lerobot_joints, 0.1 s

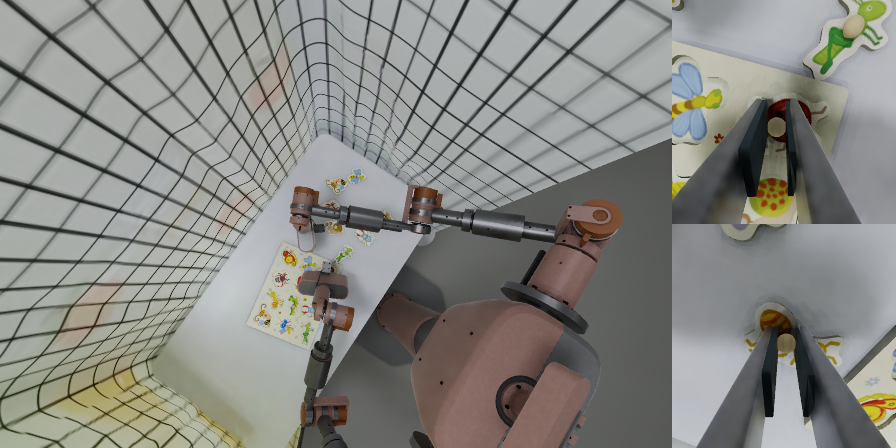R joints 154 -108 -108 -34 9 100 164, 546 -59 19, 0 -1 -100, -67 74 0, 11. L joints -114 -95 153 -99 -19 93 -7, 422 11 28, 16 -31 -94, -89 -46 0, 11. Camera 398 -6 1213, 7 -11 -99, -83 -57 0
{"right_j1.pos": 154.3, "right_j2.pos": -108.4, "right_j3.pos": -108.0, "right_j4.pos": -34.2, "right_j5.pos": 8.7, "right_j6.pos": 99.9, "right_j7.pos": 163.5, "right_grip.pos": 14, "left_j1.pos": -114.5, "left_j2.pos": -95.5, "left_j3.pos": 153.1, "left_j4.pos": -98.6, "left_j5.pos": -18.6, "left_j6.pos": 93.2, "left_j7.pos": -6.8, "left_grip.pos": 14}

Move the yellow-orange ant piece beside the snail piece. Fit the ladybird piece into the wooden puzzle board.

{"right_j1.pos": 154.3, "right_j2.pos": -108.4, "right_j3.pos": -108.0, "right_j4.pos": -34.2, "right_j5.pos": 8.7, "right_j6.pos": 99.9, "right_j7.pos": 163.5, "right_grip.pos": 0, "left_j1.pos": -113.9, "left_j2.pos": -95.6, "left_j3.pos": 153.0, "left_j4.pos": -98.8, "left_j5.pos": -17.7, "left_j6.pos": 93.4, "left_j7.pos": -6.8, "left_grip.pos": 0}
